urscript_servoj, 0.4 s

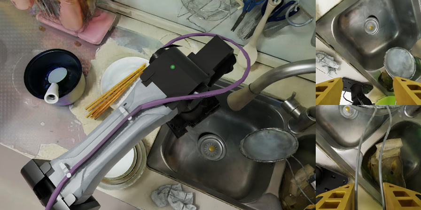R joints -73 56 58 -88 -20 -102, 91 -341 176, 34 3 -94, 47 -87 15, 27. L joints -44 108 117 -88 8 -82, 259 -52 235, 5 -24 -97, 60 -77 22, 56. Camera 69 22 809, 35 1 -94, 6 -100 1
servoj([-1.2735, 0.9708, 1.0077, -1.5303, -0.3443, -1.7782]) # right
rq_move(181) # right
servoj([-0.7657, 1.8923, 2.0488, -1.5280, 0.1371, -1.4359]) # left
rq_move(101) # left

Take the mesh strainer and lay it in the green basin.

servoj([-1.6765, 0.9708, 1.0501, -1.5684, -0.3962, -1.8884]) # right
rq_move(255) # right
rq_move(98) # left
